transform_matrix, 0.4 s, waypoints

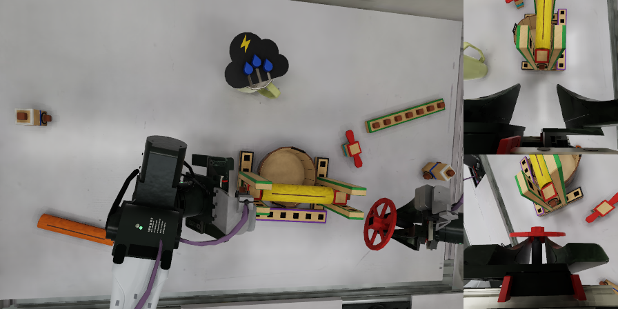R 282 -223 140, -3 75 -66, 84 -34 -42, 29. L 352 128 122, 1 -81 -59, -100 2 -5, 82. Camera 449 208 702, -5 -17 -98, 4 -99 16
right matrix: 0.539 0.842 -0.026 0.282 0.565 -0.339 0.752 -0.223 0.624 -0.420 -0.659 0.140; gripper: 0.029
left matrix: -0.050 -0.999 0.010 0.352 -0.589 0.021 -0.808 0.128 0.807 -0.046 -0.589 0.122; gripper: 0.082

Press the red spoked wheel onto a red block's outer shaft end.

right matrix: 0.127 0.992 0.024 0.321 0.571 -0.093 0.816 -0.226 0.811 -0.090 -0.578 0.120; gripper: 0.017
left matrix: -0.016 -0.999 -0.037 0.344 -0.502 0.040 -0.864 0.105 0.865 0.005 -0.503 0.121; gripper: 0.083
